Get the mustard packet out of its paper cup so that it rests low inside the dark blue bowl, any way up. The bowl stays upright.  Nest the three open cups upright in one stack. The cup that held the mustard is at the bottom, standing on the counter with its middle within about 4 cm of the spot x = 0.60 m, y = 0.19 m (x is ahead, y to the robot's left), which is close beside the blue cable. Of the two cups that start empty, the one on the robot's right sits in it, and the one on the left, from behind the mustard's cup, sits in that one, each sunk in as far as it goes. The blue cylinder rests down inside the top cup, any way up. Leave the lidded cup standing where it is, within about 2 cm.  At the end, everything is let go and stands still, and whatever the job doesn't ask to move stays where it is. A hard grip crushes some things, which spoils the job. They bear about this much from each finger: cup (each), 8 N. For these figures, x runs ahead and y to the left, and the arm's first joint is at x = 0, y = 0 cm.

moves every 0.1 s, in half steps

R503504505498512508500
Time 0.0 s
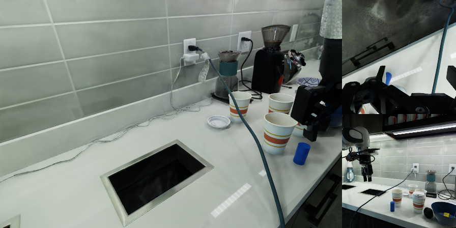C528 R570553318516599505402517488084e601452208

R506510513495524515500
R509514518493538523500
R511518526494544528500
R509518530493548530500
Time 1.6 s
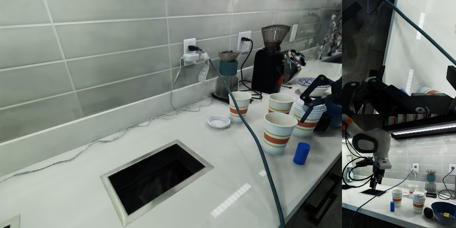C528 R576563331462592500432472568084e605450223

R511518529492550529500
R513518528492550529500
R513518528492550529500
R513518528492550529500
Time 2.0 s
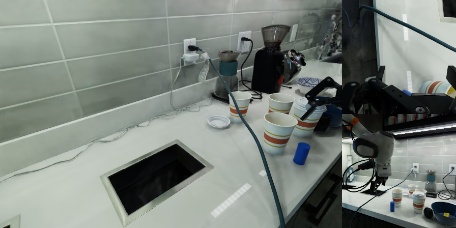C528 R578565335449586507454467582084e606450226

R513518528492550529500
R514518526492550529500
R514518526492550529500
R517518527492550529500
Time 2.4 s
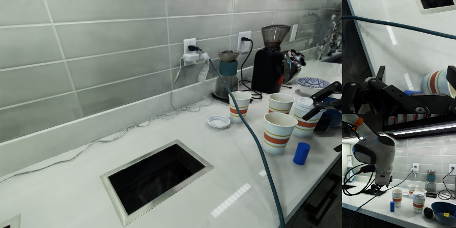C528 R579568339440578517480465592084e607450230

R517516527492550529500
R517516527492550529500
R517516527492550529500
R517518527492548529500
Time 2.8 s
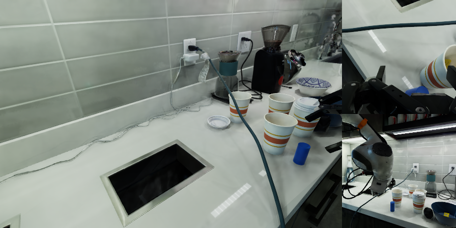C528 R581570342434570529508468595084e608450233

R519518526493548526500
R520518528493548526500
R520518528494548528500
R521518527494548528500
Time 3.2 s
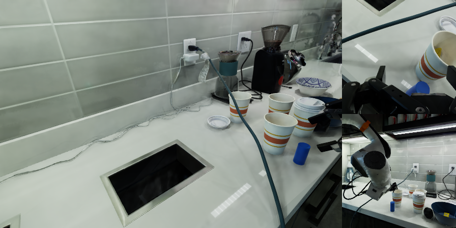C528 R583572346434562542535476591084e608451236

R521520527494546528500
R523520526494546528500
R521520527494546525500
R516514518497534518500
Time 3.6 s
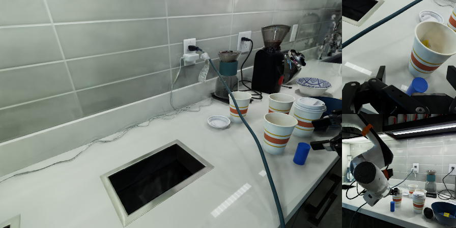C528 R585575350436554555557486581084e609451240

R515512517496530517500
R514510515495528515500
R515508517496530517500
R512508511497522511500
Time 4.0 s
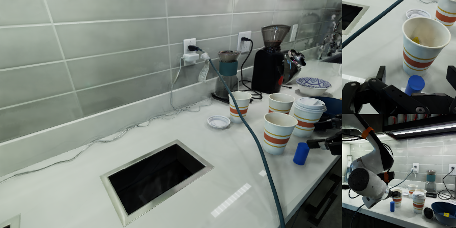C528 R587577352440551562569493572084e609452242

R511508510497522511500
R510508512497524514500
R511508514498528515500
R505508508497520511500
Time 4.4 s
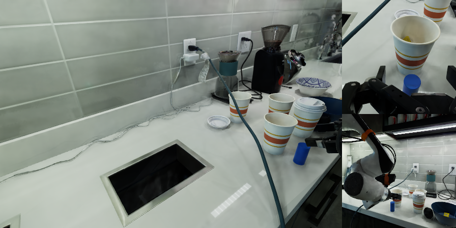C528 R589578354445548568577499564084e609452243

R500506504499512506500
hold
hold
hold
